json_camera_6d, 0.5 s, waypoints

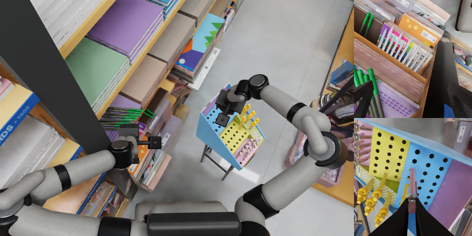R 199 -25 1122, -2 43 90, -90 -40 17, 8. L -164 96 1015, -4 14 99, 2 99 -14, 89. Camera 1259, 1 -42 -91
{"right": {"position": [0.199, -0.025, 1.122], "rotation": [-0.431, 0.812, -0.395, -0.902, -0.397, 0.169], "gripper": 0.008}, "left": {"position": [-0.164, 0.096, 1.015], "rotation": [0.999, -0.011, 0.043, 0.017, 0.989, -0.144], "gripper": 0.089}}

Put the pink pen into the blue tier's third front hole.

{"right": {"position": [0.198, -0.018, 1.136], "rotation": [-0.427, 0.809, -0.404, -0.904, -0.393, 0.168], "gripper": 0.000}, "left": {"position": [-0.164, 0.096, 1.015], "rotation": [0.999, -0.011, 0.043, 0.017, 0.989, -0.144], "gripper": 0.089}}
